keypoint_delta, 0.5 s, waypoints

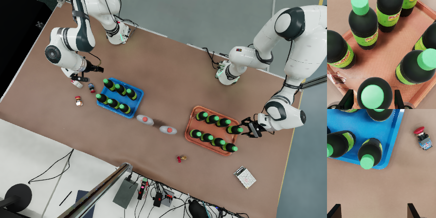R -438 890 411, 4 97 24, -99 0 13, 90. L 556 1006 27, -40 91 -14, -39 -2 92, 59. Camera 1193, 1 99 17, 100 -1 0

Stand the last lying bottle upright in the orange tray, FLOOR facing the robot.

R500500500 L507445504498505531522505476
